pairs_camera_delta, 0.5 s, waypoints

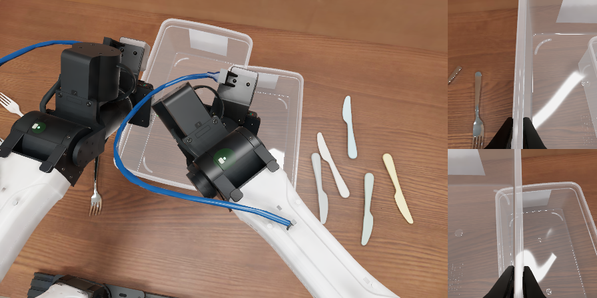R 18 -68 568, 20 -45 87, 96 27 -8, 8. L -153 -113 580, 14 -44 89, 97 24 -4, 8. Camera 754, 0 -31 -95

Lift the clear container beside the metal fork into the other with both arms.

R: position x=+145 y=-1 z=+6 rotation rx=+4.0 ry=-1.2 rz=-7.8 grip=-7 | L: position x=+144 y=+14 z=+1 rotation rx=+5.7 ry=+0.9 rz=-6.8 grip=-8
